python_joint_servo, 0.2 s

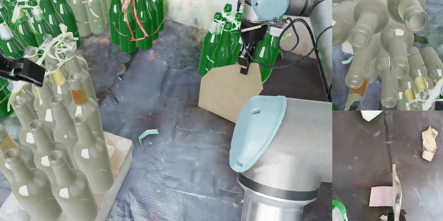R joints 91 -48 47 -81 -92 -66, 735 -141 203, -15 -4 -99, -91 39 12, 7. L joints 73 -127 111 -104 -82 -16, 374 341 426, 50 -1 -87, -1 100 -2, 87. Camera -4 1 850, 63 9 -77, 16 -99 2
right.servo_j([1.593, -0.833, 0.826, -1.419, -1.608, -1.147])
right.gripper.move(0.007)
left.servo_j([1.267, -2.214, 1.942, -1.809, -1.433, -0.279])
left.gripper.move(0.087)

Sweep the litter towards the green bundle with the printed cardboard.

right.servo_j([1.584, -0.787, 0.745, -1.410, -1.616, -1.156])
right.gripper.move(0.000)
